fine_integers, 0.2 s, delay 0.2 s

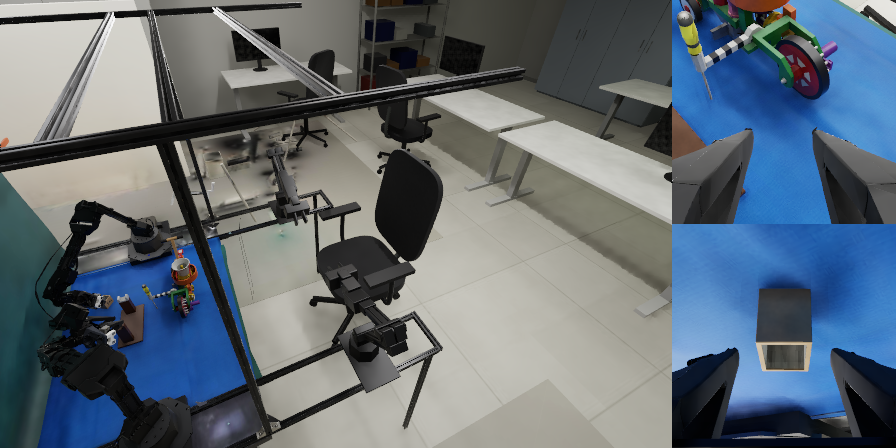R 205 -166 56, -29 -43 -85, 85 -53 -2, 49. L 54 136 231, -63 -63 -45, -71 70 0, 31. Camera -346 1033 1182, -32 -70 -63, -91 42 0
20547,-16638,5577,24548,13711,-7042,4937,5432,13640,23060,7998,-19178,4878,3107

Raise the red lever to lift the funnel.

21188,-15771,6648,24753,13822,-6659,5048,5446,13611,23079,8003,-19161,4882,3210
